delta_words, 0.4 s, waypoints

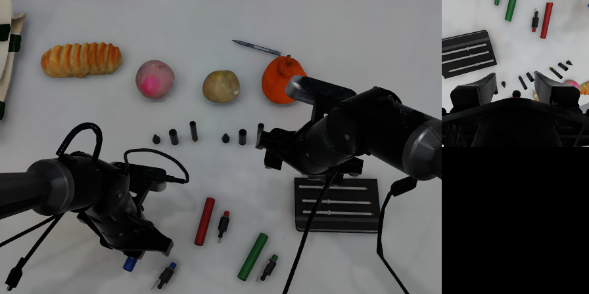R 86 683 302, -23 95 18, -95 -27 18, 59. L -152 775 206, 5 100 -9, -92 8 38, 14. Camera 841, -2 90 44, 100 3 0

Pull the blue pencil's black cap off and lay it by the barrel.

R right 58 up 17 away 6 tipaway 8 ccw 5 tipright 2 open 1 L right 8 down 19 near 21 tipaway 2 cw 6 tipleft 3 close 14
